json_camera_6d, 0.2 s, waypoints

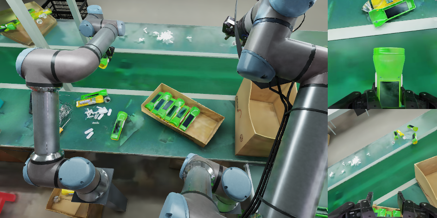R 247 -239 635, 3 -10 99, 84 55 3, 49. L -382 -335 1210, -3 64 77, -98 -16 10, 40. Camera 936, 1 -57 -82
{"right": {"position": [0.247, -0.239, 0.635], "rotation": [0.549, -0.830, -0.097, 0.835, 0.549, 0.030], "gripper": 0.049}, "left": {"position": [-0.382, -0.335, 1.210], "rotation": [-0.187, 0.749, -0.635, -0.982, -0.164, 0.096], "gripper": 0.040}}

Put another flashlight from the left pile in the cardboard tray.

{"right": {"position": [0.247, -0.239, 0.635], "rotation": [0.550, -0.830, -0.097, 0.835, 0.550, 0.030], "gripper": 0.049}, "left": {"position": [-0.380, -0.335, 1.210], "rotation": [-0.188, 0.750, -0.634, -0.982, -0.164, 0.097], "gripper": 0.000}}
